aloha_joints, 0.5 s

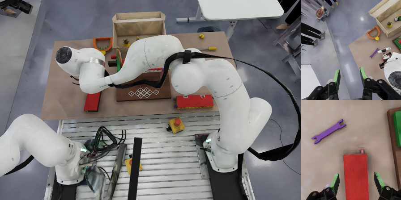R joints 43 48 36 -70 -45 112 94, 357 275 78, 25 -2 -97, -11 -99 -1, 81. L joints -41 -54 2 -119 40 94 -3, 343 362 574, 66 22 -72, -26 -83 -49, 47. Camera -193 -21 939, 43 -2 -90, -7 -100 -1
[-0.714, -0.942, 0.036, -2.083, 0.695, 1.649, -0.050, 0.57, 0.749, 0.843, 0.630, -1.219, -0.778, 1.952, 1.636, 0.97]

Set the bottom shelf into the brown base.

[-0.714, -0.942, 0.036, -2.083, 0.695, 1.649, -0.050, 0.56, 0.786, 0.887, 0.606, -1.168, -0.787, 1.930, 1.634, 0.97]
